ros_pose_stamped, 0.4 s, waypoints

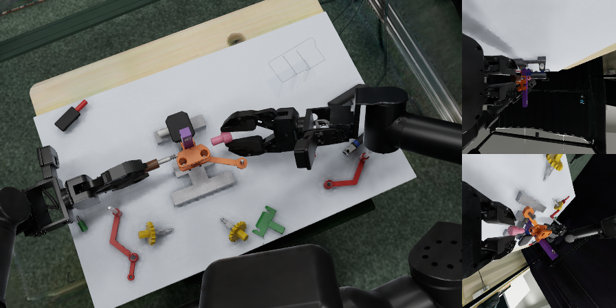R 428 -88 74, 36 87 -33, 71 -2 71, 27. L 430 117 79, 1 -100 -2, -1 -2 100, 20. Camera 131 40 1046, 25 -12 -96, -39 -92 1
right_pose: {position: {x: 0.4280, y: -0.0878, z: 0.0745}, orientation: {x: -0.431, y: -0.693, z: -0.570, w: 0.096}}
right_gripper: {position: 0.0275}
left_pose: {position: {x: 0.4299, y: 0.1169, z: 0.0785}, orientation: {x: 0.714, y: -0.001, z: 0.008, w: 0.701}}
left_gripper: {position: 0.0197}

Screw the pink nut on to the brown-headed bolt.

right_pose: {position: {x: 0.4302, y: -0.0803, z: 0.0757}, orientation: {x: -0.429, y: -0.695, z: -0.569, w: 0.092}}
right_gripper: {position: 0.0000}
left_pose: {position: {x: 0.4294, y: 0.1165, z: 0.0788}, orientation: {x: 0.714, y: -0.001, z: 0.010, w: 0.700}}
left_gripper: {position: 0.0000}
